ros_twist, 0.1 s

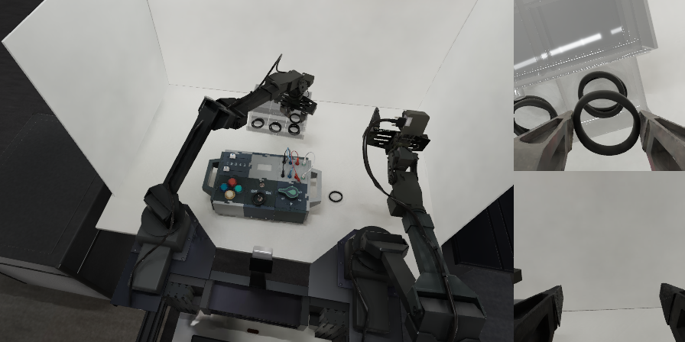R 293 -285 373, 100 4 -3, 4 -100 -6, 67. L 494 -38 119, 17 -8 -98, -37 -93 1, 44. Camera -340 -30 976, 55 9 -83, 16 -99 0

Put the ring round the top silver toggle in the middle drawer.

right_twist: {linear: {x: 0.000, y: 0.000, z: 0.000}, angular: {x: 0.00, y: 0.00, z: 0.00}}
right_gripper: {position: 0.067}
left_twist: {linear: {x: 0.003, y: 0.005, z: -0.032}, angular: {x: 0.00, y: 0.00, z: 0.00}}
left_gripper: {position: 0.024}
